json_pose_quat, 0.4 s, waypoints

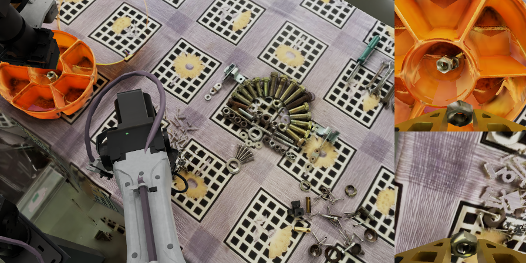R 243 78 60, 4 6 -100, 94 34 6, 17. L 283 388 122, 13 7 -99, 50 -87 1, 17. Camera 154 -91 749, 29 23 -93, 61 -79 0
{"right": {"position": [0.243, 0.078, 0.060], "rotation": [0.002, -0.574, -0.818, -0.035], "gripper": 0.017}, "left": {"position": [0.283, 0.388, 0.122], "rotation": [0.016, -0.963, -0.257, -0.074], "gripper": 0.017}}

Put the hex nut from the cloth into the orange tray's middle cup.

{"right": {"position": [0.230, 0.089, 0.057], "rotation": [0.000, -0.568, -0.822, -0.042], "gripper": 0.011}, "left": {"position": [0.280, 0.405, 0.116], "rotation": [0.015, -0.958, -0.276, -0.069], "gripper": 0.011}}
